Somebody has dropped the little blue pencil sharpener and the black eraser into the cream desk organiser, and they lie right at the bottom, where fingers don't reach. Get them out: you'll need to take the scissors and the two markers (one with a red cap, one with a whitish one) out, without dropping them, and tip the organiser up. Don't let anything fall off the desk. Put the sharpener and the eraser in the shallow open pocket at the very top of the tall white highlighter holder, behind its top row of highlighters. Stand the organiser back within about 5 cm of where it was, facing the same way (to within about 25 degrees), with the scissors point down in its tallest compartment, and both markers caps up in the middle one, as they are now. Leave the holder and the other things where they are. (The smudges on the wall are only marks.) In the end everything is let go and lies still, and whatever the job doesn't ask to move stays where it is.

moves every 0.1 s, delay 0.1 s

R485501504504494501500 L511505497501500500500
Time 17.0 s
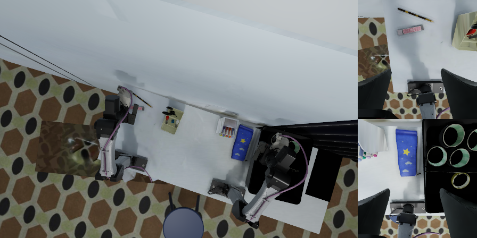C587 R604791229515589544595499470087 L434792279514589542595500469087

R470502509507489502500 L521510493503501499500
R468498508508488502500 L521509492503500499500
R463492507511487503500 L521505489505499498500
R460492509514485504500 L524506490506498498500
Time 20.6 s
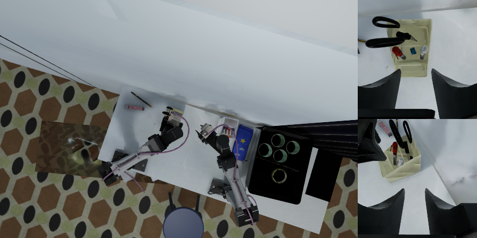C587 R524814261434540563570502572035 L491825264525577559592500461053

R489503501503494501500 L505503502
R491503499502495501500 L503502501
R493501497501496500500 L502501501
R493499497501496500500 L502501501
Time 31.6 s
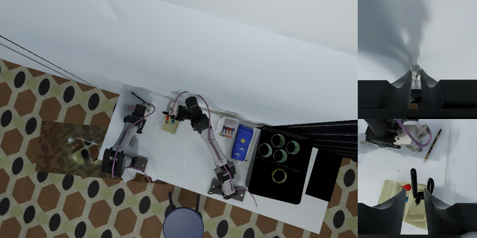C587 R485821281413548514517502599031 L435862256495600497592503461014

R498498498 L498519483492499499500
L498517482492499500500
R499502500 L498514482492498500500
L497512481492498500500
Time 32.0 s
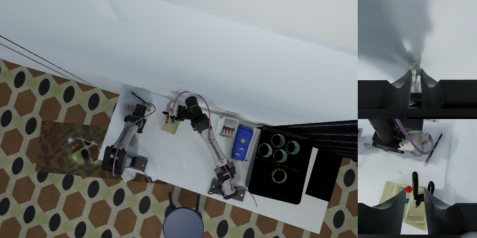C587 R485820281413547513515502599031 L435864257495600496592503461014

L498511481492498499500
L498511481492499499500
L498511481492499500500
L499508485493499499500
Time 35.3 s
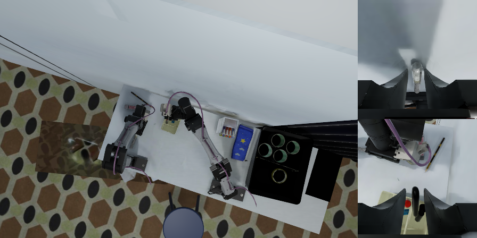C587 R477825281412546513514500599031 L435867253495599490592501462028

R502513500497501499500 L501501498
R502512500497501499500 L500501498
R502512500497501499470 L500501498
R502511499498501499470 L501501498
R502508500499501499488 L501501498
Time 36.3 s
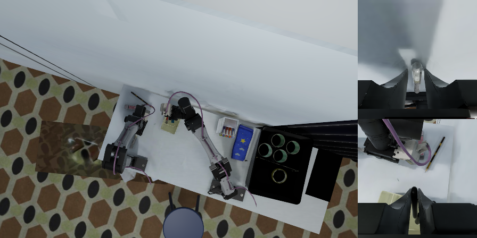C587 R476827282412546513515501599011 L435867252495599489592500462028

R501505499 L503458505503500499500
R501505499 L505463520510500498500
R501505499 L511461524517500497500
R501504499 L515458519519501496500
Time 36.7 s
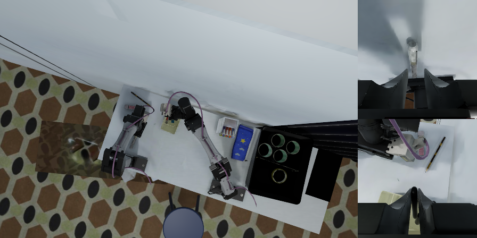C587 R476827281412546512514501599011 L435858249497599485593498462028

R501504499 L513464518517500497500
R502486498502501500491 L519465521522500495500
R503467496505501502491 L523465518523500494500
R504452494508501504491 L524464517525500494500
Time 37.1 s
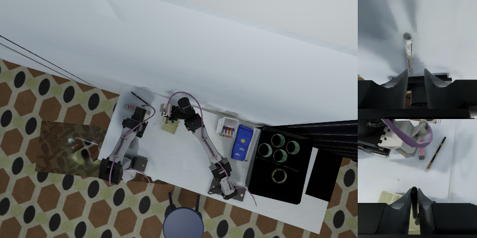C587 R477828281412547512515501599011 L440850251501600500592499461028

R505438493510500506491 L522465517524499494500
R505423491513500508491 L520468518523498495500
R501424493513499509491 L513474516518498497500
R500429494513499508491 L507478516514497498500
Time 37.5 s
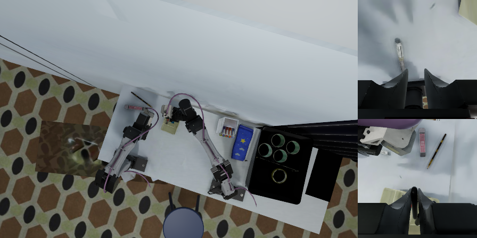C587 R479822279413547514516499599011 L447844252509598516591498459028

R501428492513499508491 L509477517516497498500
R503422490514499509491 L516472519520498497500
R503424491514499509491 L513474518518499497500
R504417488515498510491 L513473518519497497500
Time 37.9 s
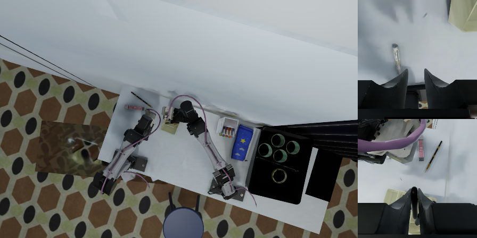C587 R479814278412544517516495599011 L451841253512596524591499459028

R503427489513498509491 L510475518517497498500
R506425486514499509491 L517472519520498497511
R508418484515499510491 L522471521522497496511
R507424485514499509491 L517474519519497496506
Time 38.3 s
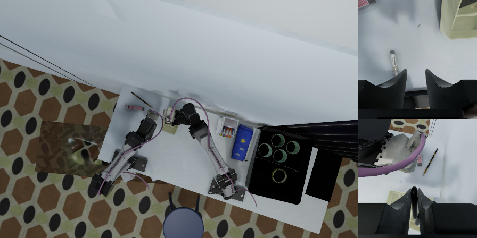C587 R481806275411541519517491598011 L457839256515593535591501458038

R508420484515499510491 L516473519519495496500
R506434487513499508491 L511475517516496497500
R519439487511502507491 L521475519519496496514
R532442487510506507491 L529475523521496495515
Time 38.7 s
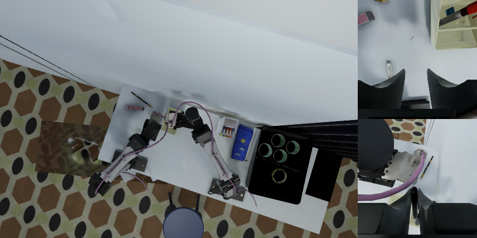C587 R482797273410537521517486598011 L462837258518589543591502458041

R543441487511509507491 L535475524523496494508
R547440490511511507491 L531479525520495496511
R548443491511512506491 L528481526519494496511
R547448491510512505491 L526482527518494497507
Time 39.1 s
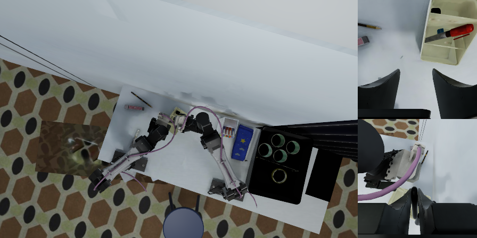C587 R494792271412536530526485595011 L475835263524579556590502457060

R535453492510509505491 L519481523515495497500
R535454492510509505491 L515482525511495499500
R537455491509510505491 L516482530510495498500
R543454491510511504491 L520481534509496497500
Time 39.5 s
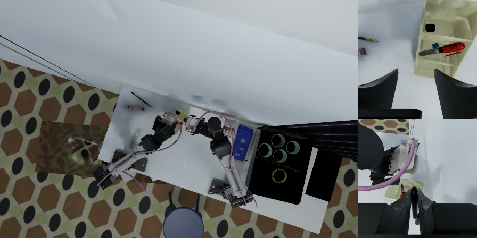C587 R509790270417537541538485591011 L482837268524575562591505459063

R535453491510509504491 L516479529509497497500
R530455490510507504491 L509477523509497498500
R525459489509506504491 L505476516508498498500
R525463490508506504491 L504475515508498498500
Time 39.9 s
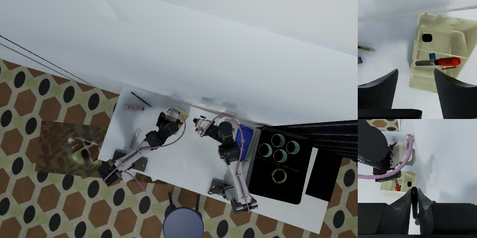C587 R519786269421536550547483587011 L486838272524574563591505460063

R521462490508505503491 L504474515508498497500
R517462490509504503491 L503475514508498498500
R514462490509503503491 L503476513508498498500
R513463490509503503491 L502480511507498498500
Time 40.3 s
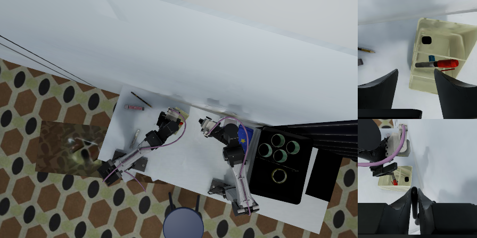C587 R525786269424536554551483584011 L487835274525572565591505460063

R512463491509503503491 L499487507505498499500
R511463490509502503491 L499491504503499499500
R511464490509502503491 L499493502
R509464490509502503491 L500494501
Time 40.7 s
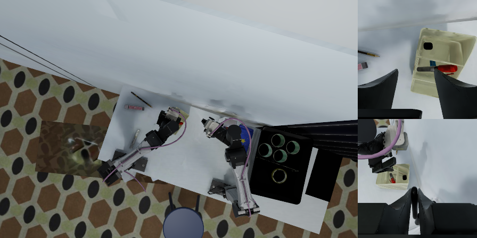C587 R528785269425536556554483582011 L487833275523570567592506461063

R506465491509501503491 L501496500
R504465491509500503491 L501498500
R503465491509500503491
R502465491509500503491
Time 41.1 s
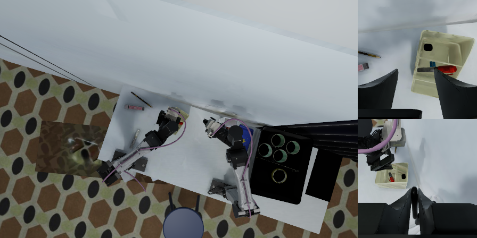C587 R529785269426536557555483582011 L487832276524569568592506461063

R502465491509500503491
R502465491509500503491
R501468492508500503491
R500476496506499502491
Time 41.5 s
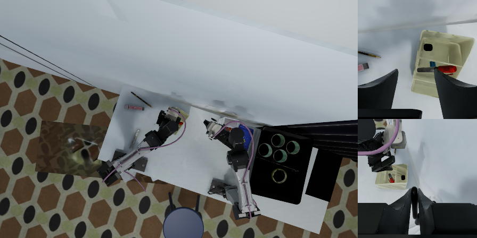C587 R530780266426533559555480581011 L487832276524569568592506461063

R499484500504499501491
R499490501503499501491
R498494501
R499498501
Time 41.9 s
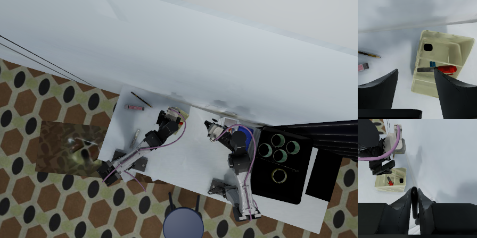C587 R530777266426530560556478580011 L487832276524569568592506461063

hold
hold
hold
hold
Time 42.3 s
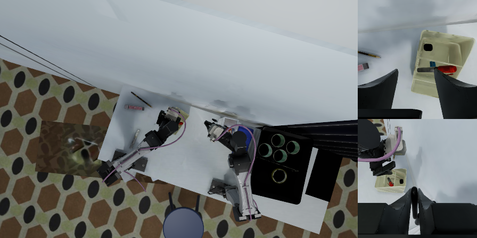C587 R530776266425529559555478580011 L487832276524569568592506461063

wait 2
L502500498500507503500
L504499496500515505500
L506498494500521507493
L508498493499524508493
L509499492499526509492
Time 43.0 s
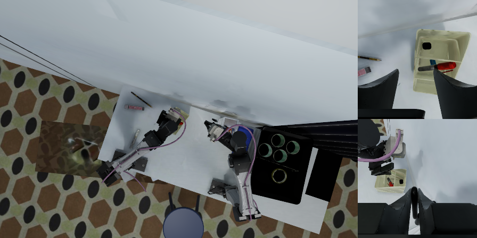C587 R530776266425529559555478580011 L488831275531570564585510448057

L508501491498527510500
L506504489498528511494
L507504489498528510500
L507505489498528510494
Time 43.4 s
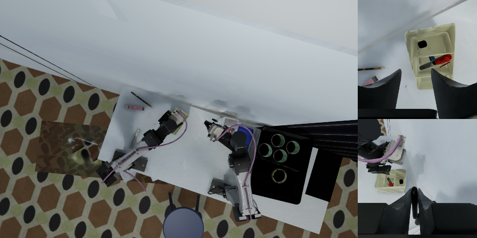C587 R530776266425529559555478580011 L490829273540573556569516429050

L508505489498528510500
L508506489497528511494
L508508489497528511500
L508509490497528511494
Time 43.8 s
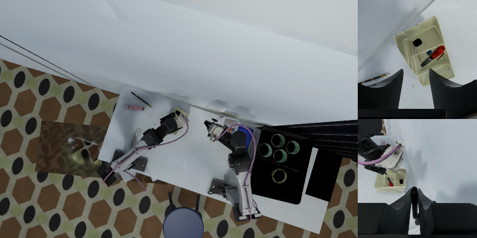C587 R530776266425529559555478580011 L491828271546577544547521414043

L508509490497528511500
L509509490497528510494
L509509489497529510500
L508509489497528510494
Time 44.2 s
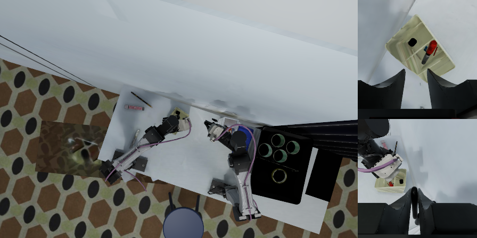C587 R530776266425529559555478580011 L493827269548582531522523405036

L509508490497528509500
L509509490498527509494
L509510490497527508500
L508512490497526508494
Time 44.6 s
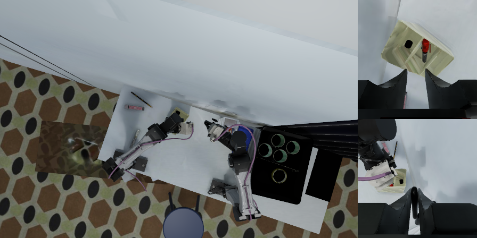C587 R530776266425529559555478580011 L495827267546587519496523403029

L509513490497525508500
L509518491497521507500
L509521492497517505500
L507520492496512504500
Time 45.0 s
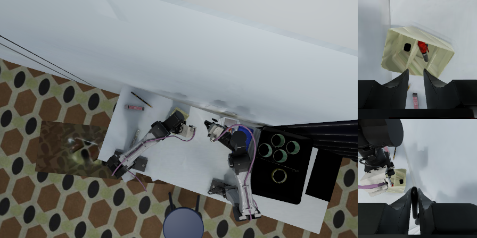C587 R530776266425529559555478580011 L496829267544589511478523405025

L505519492496508503500
L505519492496506503500
L505521493496504502500
L504524492496504503500
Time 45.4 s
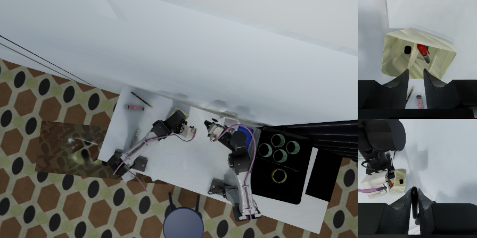C587 R530776266425529559555478580011 L497830268544589509473523407025

L502526490495503503500
L500529488494503505500
L498529487493503505500
L498526487493503505500
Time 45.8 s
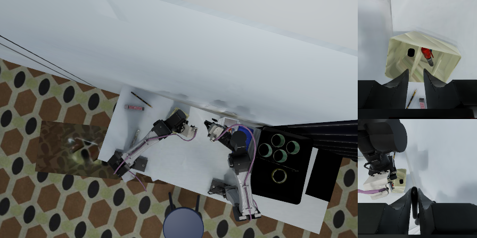C587 R530776266425529559555478580011 L499832269545588511473525407025

L498524486494503505500
L498523487494503505500
L498523487494503505500
L497523487494503505500
L498519489495503504500
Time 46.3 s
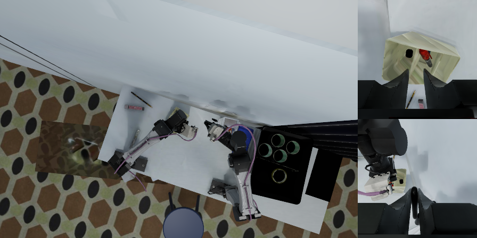C587 R530776266425529559555478580011 L499835268543590508471522407025

L499510493497502502500
L500504496
L500501498
hold
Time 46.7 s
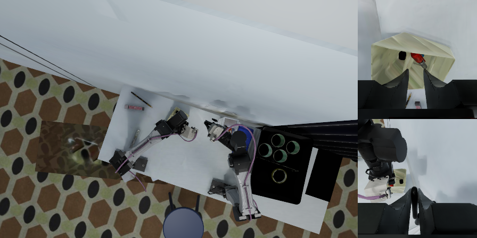C587 R530776266425529559555478580011 L498837266542591505469519407025

hold
hold
L500506501
L500513502
L500517502
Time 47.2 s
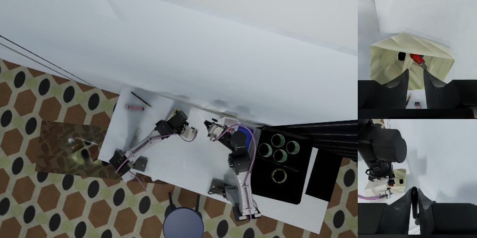C587 R530776266425529559555478580011 L499839266542590505469520407025

L499519502
L499512502
L499510502
L500509502
